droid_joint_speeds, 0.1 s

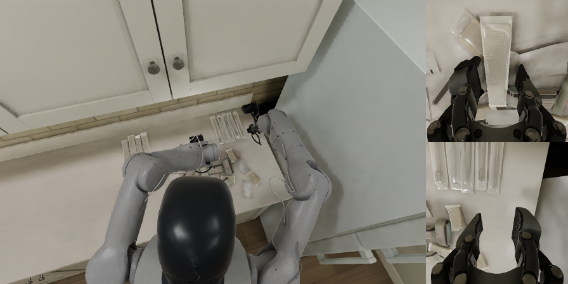R joints 40 -71 -64 -60 50 -9 44, 630 -234 132, 38 17 -91, 41 -91 0, 44. L joints 144 102 -124 -75 -112 42 -8, 489 17 21, 28 10 -96, 28 -96 -2, 46. Camera 22 -35 1120, 47 0 -88, 5 -100 2

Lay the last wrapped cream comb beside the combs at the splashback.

[0.00, 0.00, 0.00, 0.00, 0.00, 0.00, 0.00, 0.63, -0.01, -0.01, -0.02, -0.03, -0.04, -0.02, 0.05, 0.65]
